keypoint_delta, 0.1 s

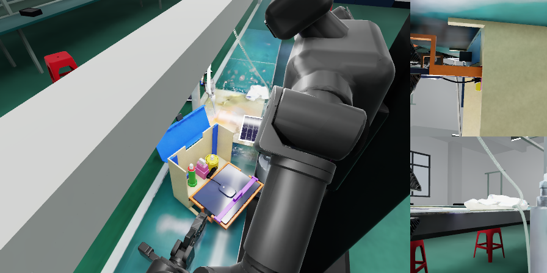R 329 785 878, -29 1 96, 1 100 0, 29. L -7 731 372, 45 3 89, -2 -100 5, 13. Camera 788, 0 69 73, 100 0 0

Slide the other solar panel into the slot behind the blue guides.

R497499507501503500501494500 L500500500500495500500504500
